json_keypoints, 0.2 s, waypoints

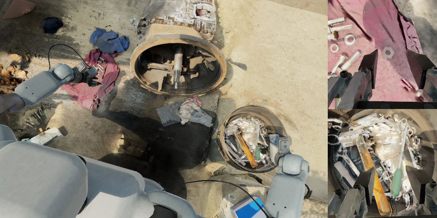R 367 -646 235, 37 6 -93, 35 -94 8, 43. L 504 328 90, 29 -25 -92, -64 -77 0, 38. Camera 138 -189 1389, 23 6 -97, 27 -96 0
{"right": {"points": [322.5, -653.9, 346.4, 356.0, -616.8, 232.9, 378.0, -676.1, 237.6]}, "left": {"points": [469.3, 357.5, 200.8, 485.9, 305.3, 90.1, 523.0, 349.9, 89.9]}}

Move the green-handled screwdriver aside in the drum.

{"right": {"points": [329.0, -652.1, 327.2, 357.2, -621.1, 210.2, 376.5, -681.9, 216.4]}, "left": {"points": [469.2, 357.4, 200.8, 485.8, 305.2, 90.1, 523.1, 350.1, 89.9]}}
